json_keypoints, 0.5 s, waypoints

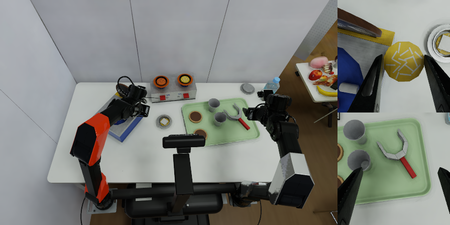R 300 -351 228, 76 -1 -65, -1 -100 0, 86. L 372 153 129, 55 -17 -82, -30 -95 0, 47. Camera -169 40 955, 53 -2 -85, -1 -100 1
{"right": {"points": [208.6, -350.0, 306.4, 300.1, -297.7, 228.3, 299.4, -403.7, 228.4]}, "left": {"points": [306.1, 172.9, 227.1, 362.0, 120.5, 128.8, 382.1, 184.8, 129.0]}}

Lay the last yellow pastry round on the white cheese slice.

{"right": {"points": [208.5, -349.9, 306.2, 300.0, -297.8, 228.2, 299.4, -403.3, 228.3]}, "left": {"points": [303.2, 97.9, 181.9, 340.1, 32.2, 83.1, 378.0, 84.7, 83.6]}}
